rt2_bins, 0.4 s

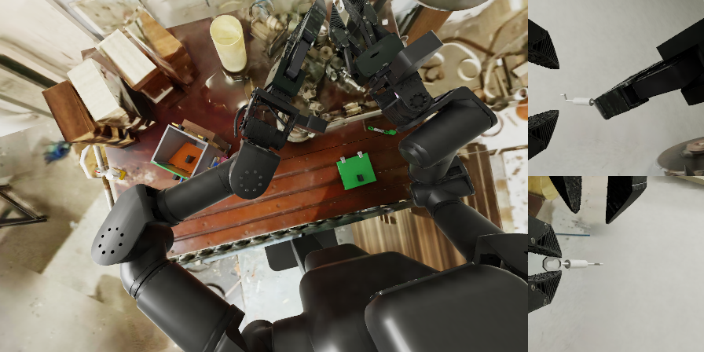R 596 -101 339, 96 29 -2, 28 -91 30, 17. L 579 -31 366, 79 -60 14, 31 18 -93, 49. Camera 288 136 700, 1 1 -100, -25 -97 -1

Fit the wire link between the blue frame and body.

0 123 138 135 125 129 123 255 128 128 128 128 128 128 121
